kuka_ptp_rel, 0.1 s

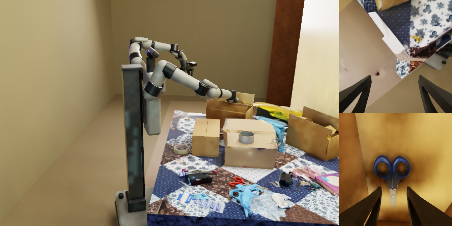R joints -61 14 -62 -55 -29 -21 -72, 584 -58 31, 0 0 -100, 61 80 0, 37. L joints -127 79 -112 -103 49 33 -63, 369 303 282, 18 -30 -94, -86 -51 -1, 70. Torso joints 558. Base. Camera -347 -1997 878, 23 91 -34, 97 -24 0

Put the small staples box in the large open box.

R: PTP_REL {A1 -0.08, A2 0.00, A3 0.00, A4 -0.10, A5 -0.07, A6 -0.01, A7 0.28}
R: GRIP(39.6)
L: GRIP(70.0)
